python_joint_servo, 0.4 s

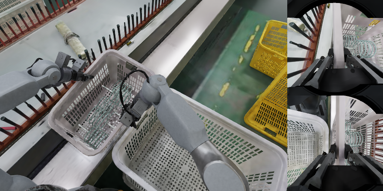R joints -112 -60 93 87 52 35 -75, 415 10 305, -21 45 -87, 24 88 40, 21. L joints 78 63 -41 -97 -150 30 -1, 603 260 338, 63 -14 -77, -20 -98 2, 21. Camera 124 -191 1078, 51 16 -84, 31 -95 0
right.servo_j([-1.955, -1.047, 1.622, 1.513, 0.904, 0.608, -1.302])
right.gripper.move(0.021)
left.servo_j([1.365, 1.103, -0.719, -1.694, -2.611, 0.528, -0.025])
left.gripper.move(0.021)

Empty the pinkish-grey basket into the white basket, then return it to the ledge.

right.servo_j([-1.890, -0.900, 1.635, 1.702, 0.828, 0.561, -1.178])
right.gripper.move(0.000)
left.servo_j([1.231, 1.158, -0.737, -1.769, -2.619, 0.533, -0.075])
left.gripper.move(0.000)
